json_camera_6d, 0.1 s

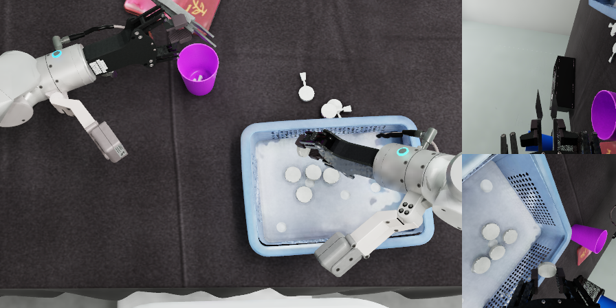R 114 -9 781, -57 -19 80, -64 -51 -57, 25. L -71 -177 763, 93 -35 4, 10 37 92, 27. Camera 846, 2 -25 -97
{"right": {"position": [0.114, -0.009, 0.781], "rotation": [-0.515, 0.841, -0.164, -0.645, -0.506, -0.573], "gripper": 0.025}, "left": {"position": [-0.071, -0.177, 0.763], "rotation": [0.342, 0.860, -0.378, 0.098, 0.367, 0.925], "gripper": 0.027}}

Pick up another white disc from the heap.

{"right": {"position": [0.128, 0.010, 0.791], "rotation": [-0.454, 0.877, -0.158, -0.715, -0.464, -0.522], "gripper": 0.019}, "left": {"position": [-0.071, -0.177, 0.763], "rotation": [0.342, 0.861, -0.377, 0.099, 0.366, 0.925], "gripper": 0.025}}
